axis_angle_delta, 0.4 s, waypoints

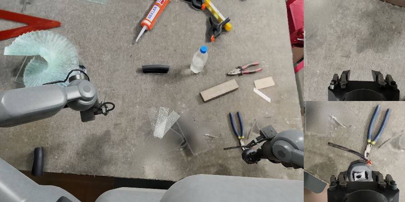R 232 -357 108, 1 0 -100, 53 -85 1, 61. L 351 280 136, 0 0 -100, -31 95 0, 56. Camera 112 42 1087, 32 2 -95, 6 -100 0

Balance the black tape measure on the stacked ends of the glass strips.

right position: 3.2 15.7 -0.3; rotation: 0.05 0.00 -1.00 9.3; gripper: 4.5
left position: 0.0 0.0 0.0; rotation: -0.57 -0.73 0.37 0.1; gripper: 5.6
